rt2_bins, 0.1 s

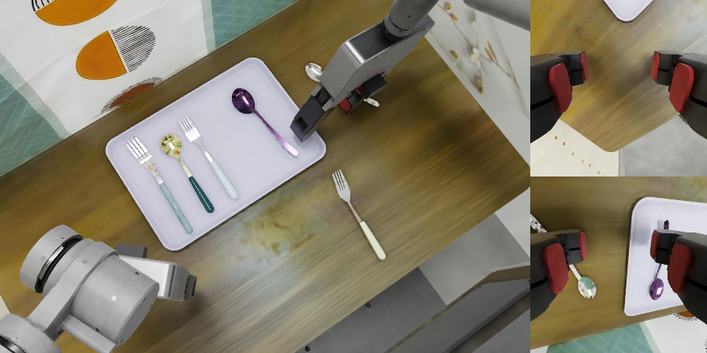R 467 -185 35, 5 29 -96, -3 96 29, 106. L 372 268 97, 0 1 -100, -70 -71 -1, 106. Camera 222 128 1032, 20 -14 -97, -56 -83 0

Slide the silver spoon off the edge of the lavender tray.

0 124 127 128 128 128 128 0 128 128 128 128 128 128 0
